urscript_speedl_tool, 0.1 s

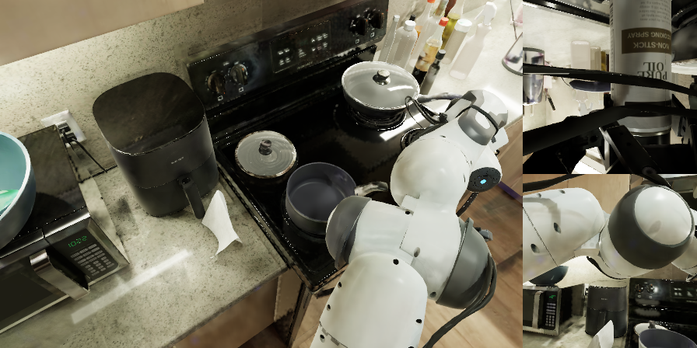R 555 696 718, 26 35 90, -96 -2 29, 52. Camera 883, 0 80 60, 100 0 0

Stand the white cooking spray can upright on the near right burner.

speedl(in_tool([0.003, 0.001, -0.004, 0.00, 0.00, 0.00]), a=5)
rq_move(219)
